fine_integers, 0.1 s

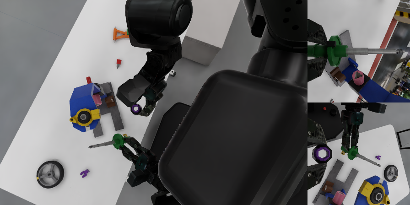R 250 -47 324, 18 47 -86, 94 -34 0, 37. L 272 89 107, 86 -23 -46, -2 -91 42, 25. Camera 161 16 958, 7 -16 -98, -93 -38 0
25040,-4732,32369,-22734,-15893,-6217,3683,27247,8851,10651,23842,2767,13526,2528

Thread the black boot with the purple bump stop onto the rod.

25048,-4730,32387,-22721,-15896,-6249,0,26761,6072,10625,23043,1054,14790,0
